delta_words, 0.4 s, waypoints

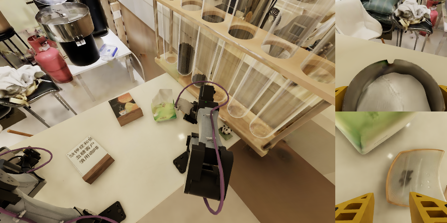R 102 648 429, -24 83 50, 44 -36 82, 32. L -650 661 208, -76 35 55, 59 0 81, 82. Camera 705, 0 83 56, 100 0 0

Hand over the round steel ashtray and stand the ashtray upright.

R left 2 down 6 away 4 tipleft 1 open 1 L down 7 tipaway 0 close 26
